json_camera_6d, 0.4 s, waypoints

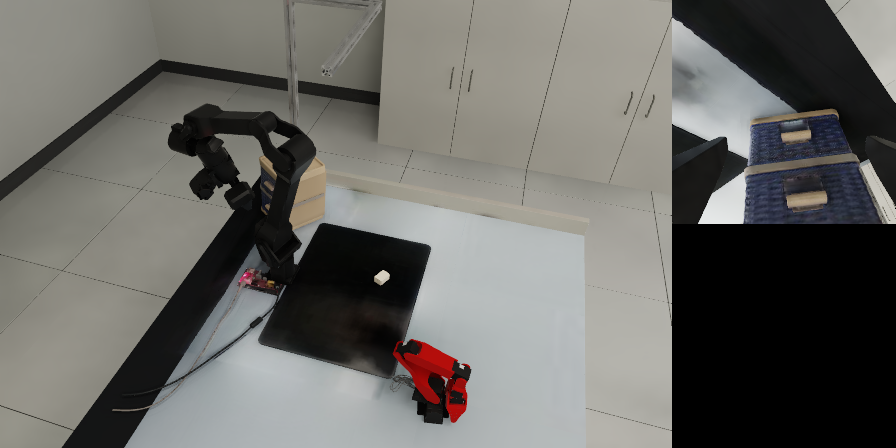R -232 -71 1416, 28 55 78, -47 -63 62, 86. Camera 986, 0 -76 -64
{"arm": {"position": [-0.232, -0.071, 1.416], "rotation": [-0.835, 0.544, -0.083, -0.472, -0.631, 0.616], "gripper": 0.086}}

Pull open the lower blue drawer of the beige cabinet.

{"arm": {"position": [-0.232, -0.046, 1.440], "rotation": [-0.736, 0.665, -0.126, -0.575, -0.516, 0.635], "gripper": 0.086}}
